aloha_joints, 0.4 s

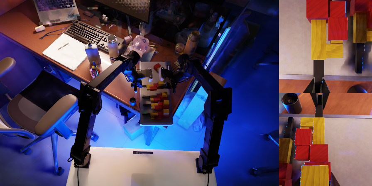R joints 13 121 102 -59 -43 -77, 408 -88 88, -3 70 -71, 100 6 2, 28. L joints -27 125 114 -65 21 57, 401 29 82, 1 -42 -91, -100 -7 2, 8. Camera -137 27 897, 52 1 -86, 4 -100 1
[-0.471, 2.174, 1.987, -1.126, 0.374, 0.991, 0.09, 0.232, 2.105, 1.777, -1.036, -0.748, -1.337, 0.32]

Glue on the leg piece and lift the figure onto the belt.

[-0.517, 2.226, 1.989, -1.046, 0.348, 0.964, 0.00, 0.178, 2.109, 1.698, -0.996, -0.763, -1.386, 0.18]
